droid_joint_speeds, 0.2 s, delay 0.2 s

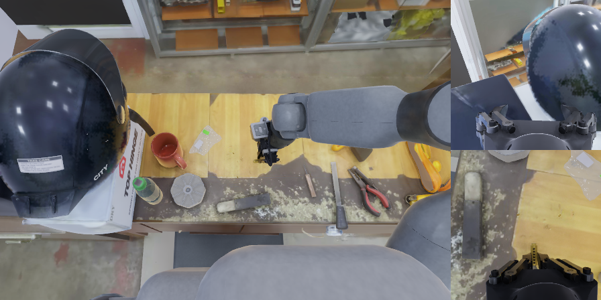R joints 71 73 -127 109 77 -16 -32, 393 -94 53, -3 13 -99, 98 19 -1, 12. L joints 147 -31 -142 -91 -48 35 80, 301 570 370, 72 -40 -57, -48 -88 0, 89. Camera 112 17 926, 34 0 -94, -1 -100 0

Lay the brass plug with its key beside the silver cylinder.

[-0.12, -0.04, -0.11, -0.43, -0.40, 0.47, -0.37, 1.00, 0.00, 0.00, 0.00, 0.00, 0.00, 0.00, 0.00, 0.00]
